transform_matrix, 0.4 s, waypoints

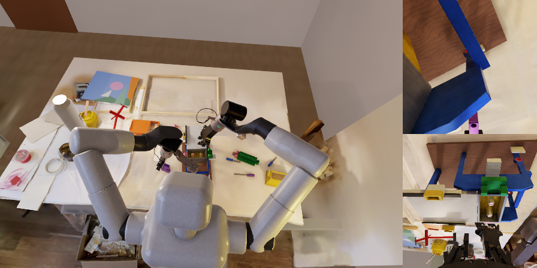R 410 -21 233, 3 45 -89, -100 -5 -6, 21. L 361 162 79, 10 24 -96, -93 37 -1, 14. Camera -195 -36 1152, 57 1 -82, 6 -100 3
right matrix: 0.070 -0.997 0.034 0.410 -0.889 -0.047 0.455 -0.021 -0.452 -0.062 -0.890 0.233; gripper: 0.021
left matrix: -0.352 -0.930 0.102 0.361 -0.898 0.366 0.244 0.162 -0.265 -0.005 -0.964 0.079; gripper: 0.014

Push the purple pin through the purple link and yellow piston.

right matrix: 0.070 -0.997 0.035 0.410 -0.889 -0.047 0.455 -0.021 -0.452 -0.063 -0.890 0.234; gripper: 0.022
left matrix: -0.349 -0.931 0.105 0.362 -0.901 0.364 0.236 0.160 -0.258 -0.012 -0.966 0.116; gripper: 0.002
